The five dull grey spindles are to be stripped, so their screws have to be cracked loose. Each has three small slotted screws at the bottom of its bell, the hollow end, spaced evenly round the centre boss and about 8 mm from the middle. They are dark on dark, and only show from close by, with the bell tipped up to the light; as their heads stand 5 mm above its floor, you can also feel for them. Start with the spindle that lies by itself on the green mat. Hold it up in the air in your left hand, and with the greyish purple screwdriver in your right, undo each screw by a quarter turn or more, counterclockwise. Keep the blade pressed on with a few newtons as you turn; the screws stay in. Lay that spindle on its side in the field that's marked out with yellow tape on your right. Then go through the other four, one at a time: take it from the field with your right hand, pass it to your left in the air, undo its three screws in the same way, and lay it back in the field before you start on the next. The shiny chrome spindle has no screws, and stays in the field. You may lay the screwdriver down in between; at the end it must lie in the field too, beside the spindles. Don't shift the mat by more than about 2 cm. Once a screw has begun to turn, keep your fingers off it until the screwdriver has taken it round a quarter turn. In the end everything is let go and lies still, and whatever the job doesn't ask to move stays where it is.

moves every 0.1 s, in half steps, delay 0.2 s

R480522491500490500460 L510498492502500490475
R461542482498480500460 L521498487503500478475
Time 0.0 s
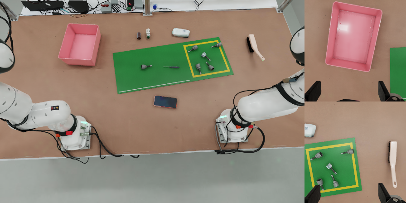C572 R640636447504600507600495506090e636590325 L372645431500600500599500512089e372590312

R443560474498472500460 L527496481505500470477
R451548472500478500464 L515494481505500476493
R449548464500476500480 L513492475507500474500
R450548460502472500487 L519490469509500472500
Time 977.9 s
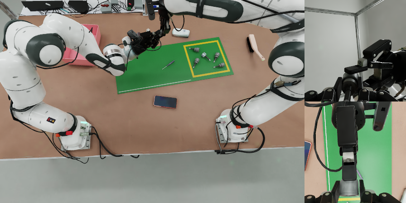C572 R518664400495600499483500599032e613594325 L516663400582446517447416490029e399609338

R498500500500500500470
R498500500500500500470
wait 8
L500500500500500500517
L500500500500500500517
L500500500500500500517
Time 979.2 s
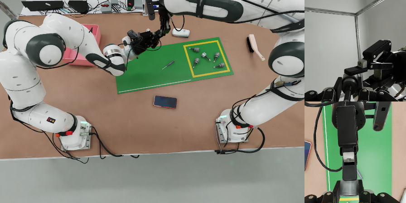C572 R518664400495600499483500599031e613594325 L516663400582446517447416490029e399609338

L500500500500500500510
hold
hold
hold
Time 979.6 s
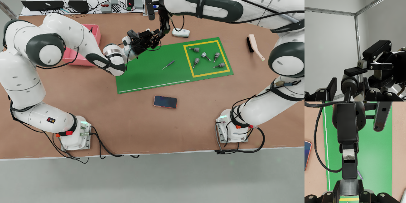C572 R517664400495600499483500599031e613594325 L516662400582446517447416489046e399609338

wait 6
R498502502
R494504502500496500490
R490506502
R488508499500494498490
R488508499500494498490
R488506499500494500490
R488502501
R490500504
R490498504
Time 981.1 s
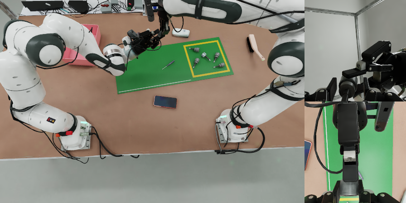C572 R517665400496600499482501598031e613594325 L516662400582446517447416490046e399609338

R490498504
R490498504
R492500504
R494500504
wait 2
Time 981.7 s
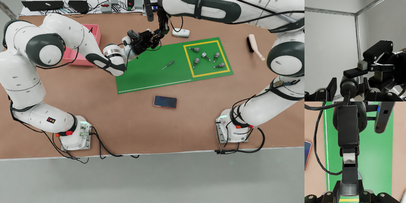C572 R516665400496600499481500598031e612594326 L516662400582446517447416490046e399609338

hold
hold
hold
L500502500500500500460
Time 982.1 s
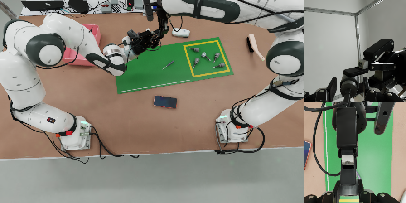C572 R516665400495600499480500598031e612595326 L516662400582446517447416490046e399609338

L500502500500500500460
L500502500500500500460
L500502502500500500470
L500502502500500500471
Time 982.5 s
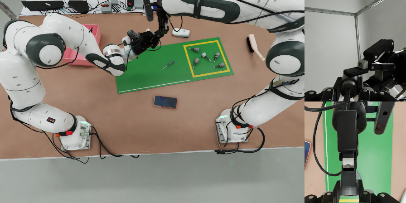C572 R516665400495600499480500598031e612595326 L515662400582446517447416490030e399609338

L500502502500500500471
hold
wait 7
R502500498500500498530
R502500498500500498530
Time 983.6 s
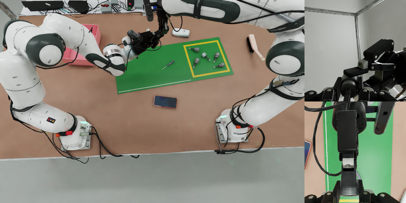C572 R516665400495600499480500598031e612595326 L516662400582446517447416490030e399609338

R502500498500500498530
R502500498500500500521
R502500498500500500508 L502494498
L504490496
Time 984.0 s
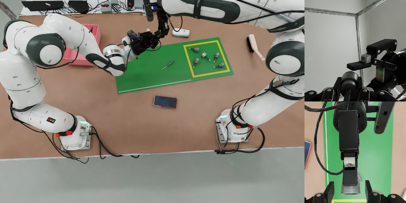C572 R516665400496600499480500598057e612595326 L515664400582446517447416490030e399609338

L504490496
L504490496
L504490496
L502490496
L502492496
L500496496
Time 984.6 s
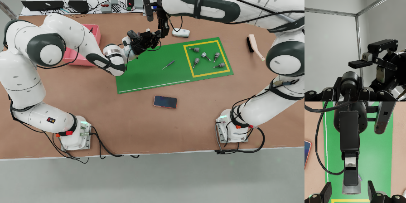C572 R516665400496600499480500598060e612595326 L515663400582446517447416490030e400609338

R514492503498500506500
R528484505497500514500
R538480506495500524500
R542482504493500532500
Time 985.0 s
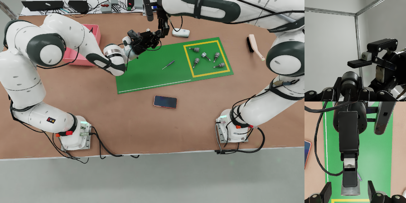C572 R516665401495600499480500598060e613594326 L516663400582446517446416490030e400609338

R536492502492502542500
R526502497492502548500
R516512495492502552500
R514518495490502552500
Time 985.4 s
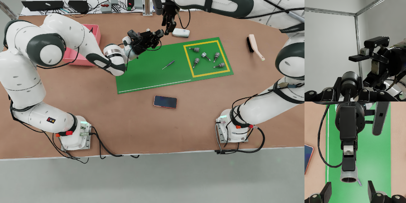C572 R520662402481598495479501598060e618591321 L516663400582445517446416490030e400609338

R512520495490504552500
R510520498492504552500
R508518500492504552500
R508516500492506552500
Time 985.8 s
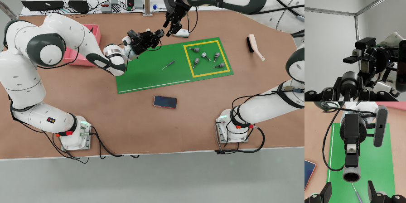C572 R521664401457589489478502598060e624588315 L516663400582445517446416490030e400609338

R508514502492506552500
R510512504494506552500
R510512506494508552500
R508510506492508552500
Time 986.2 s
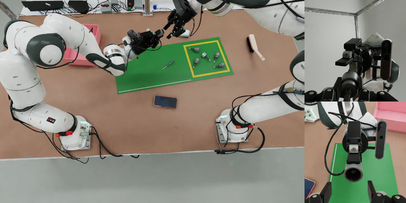C572 R521666400435574483477502597060e626588313 L516662400582445517446416490030e400609338

R504512506492508552500
R500514504490506552500
R498510508493506536500
R494512512495504528500
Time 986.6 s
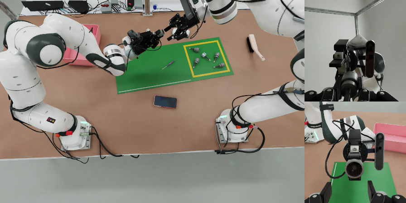C572 R522668399418554481478500598060e627587314 L516663400582446517446416490030e400609338

R485508513495504522500
R481506513495504524500
R481510513495506524500
R483514515495506524500
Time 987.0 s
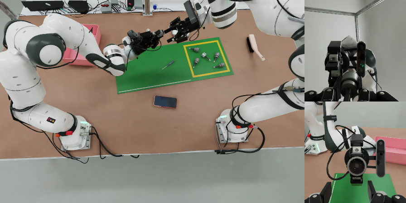C572 R521670398411542480478500597060e627588316 L516663400582446517447416490030e399609338

R489512518495506520500
R493510518495506514500
R497504520496506510500
R499500520498506506500
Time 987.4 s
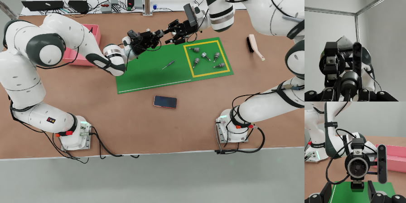C572 R518671398408534479478500597060e626589319 L516663400582446517447416490030e399609338

R499498520498506506500
R499498520500506506500
R499500518500506504500
R499502514
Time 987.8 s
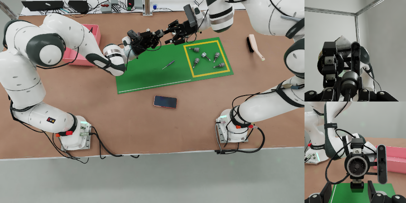C572 R518671398407531480479500598060e626589320 L515663400582446517447416490030e399609338

R500504508
R498502504
hold
hold
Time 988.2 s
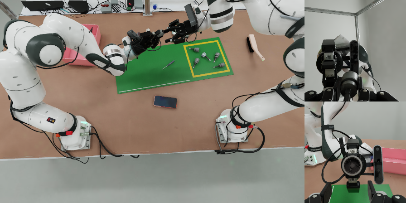C572 R519671400407530481480500598060e626589320 L515663400582446517447416490030e399609338

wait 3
R528498507500500500474
R558496512500500500474
R585494518500500500475
R576494507500498500493
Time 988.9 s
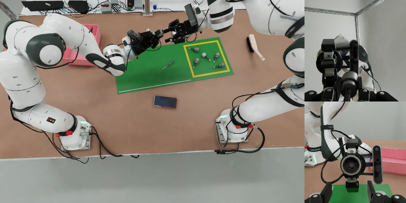C572 R519671401406530482481500598051e626589321 L515663400582446517447416490030e399609338

R574518499500490496500
R570544493500486494500
R570560493500482492500
R560582501500480492500
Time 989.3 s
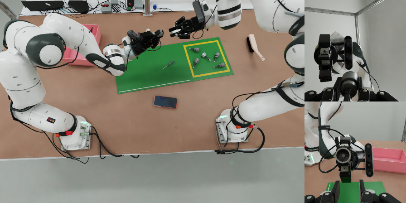C572 R529671406406529483482499598035e628589322 L516663400582446517447416490030e399609338

R548594504498478494500
R534600509498476494500
R520576507498480494500
R520576511498478494500
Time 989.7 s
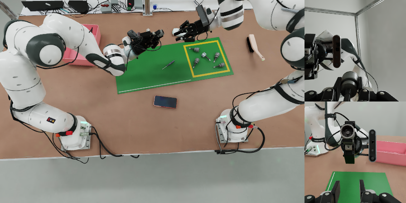C572 R537681407408532478476499597035e628591328 L516663400582446517447416490030e399609338

R522576511500478494500
R527584513500476494500
R526564509500480496500
R528570509498480496500
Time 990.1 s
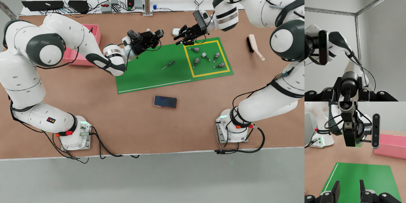C572 R539693410410534471469499595035e626596338 L516663400582446517447416490030e399609338

R530576509498478494500
R532586511500476494500
R526566507498480494500
R526570509498480496500
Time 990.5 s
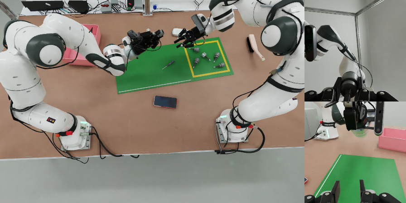C572 R542704412413536466463498593035e625602347 L516663400582446517447416490030e399609338

R528576509498478494500
R534584511500476494500
R528566507498480496500
R528570509498478496500
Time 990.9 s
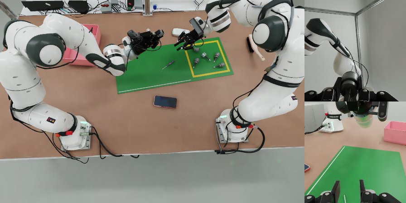C572 R544716415417538459455498589035e624611356 L516663400582446517447416490030e399609338

R532576509498478494500
R534580509498476494500
R530566507498480494500
R528560505498482496500
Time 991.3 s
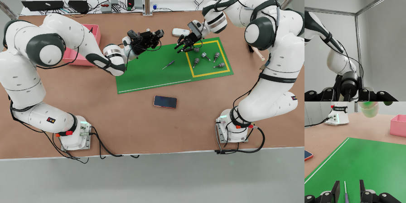C572 R546726417420539455450498587035e623618362 L516663400582446517447416490030e399609338

R526552503498482496500
R528544501498482496500
R526538501498484496500
R526532499498486496500
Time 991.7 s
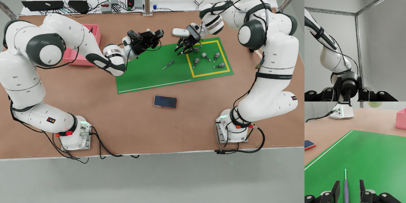C572 R548735419423540451445498584035e622626367 L516663400582446517447416490030e399609338

R524528497498486496500
R524524495498486496500
R524522493498488496500
R524522493496488496500
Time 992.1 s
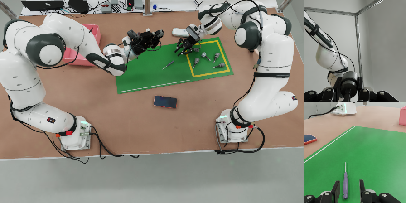C572 R549739421425541448443498582035e622630370 L516663400582446517447416490030e399609338

R524522493496488496500
R522516491496488496500
R520510491496490496500
R520506489498490496500
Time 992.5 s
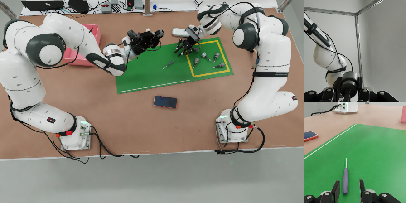C572 R550742422426541447441498581035e621633371 L516663400582446517447416490030e399609338

R520502489498492496500
R521502487496492496500
R521502487496492496500
R516502489496494496500
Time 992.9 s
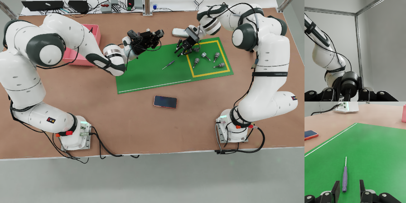C572 R550743422427542446440498580035e621634372 L516663400582446517447416490030e399609338

R510500494
R504500498
hold
hold
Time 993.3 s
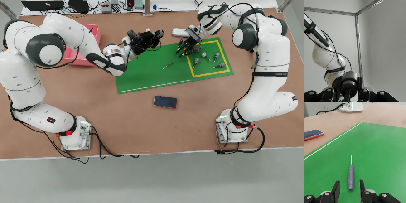C572 R552743420429542444438499578035e622634372 L516663400582446517447416490030e399609338

hold
hold
hold
hold
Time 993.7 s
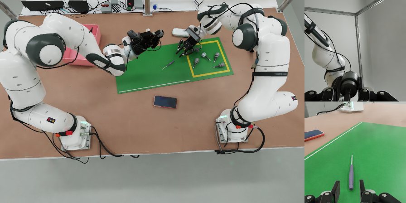C572 R552743420429542443438500578035e622635372 L516663400582446517447416490030e399609338

R479508483
R457518466
R444526454
R438530449
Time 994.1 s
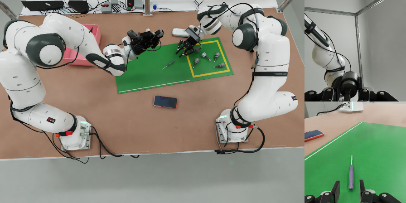C572 R552743420429542443438501578035e621635372 L516663400582446517447416490030e399609338

R444528454502502498500
R455524464
R467522475504506502500
R477518483502508502500
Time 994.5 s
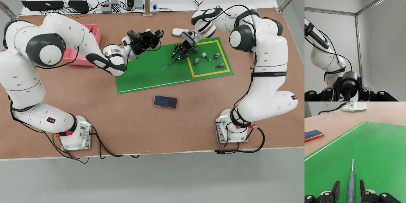C572 R544747413431542441435502576035e618636372 L516663400582446517447416490030e399609338

R482518489502508504500
R484518493504508504500
R484518495504508504500
R484518495504506504500e506500502
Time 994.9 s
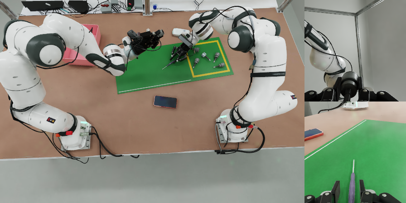C572 R542750411432542440435503576035e617636372 L516663400582446517447416490030e399609338

R484520495504506504500e508502502
R486518495504506504500
R492514496504506504500
R496508498504504504500
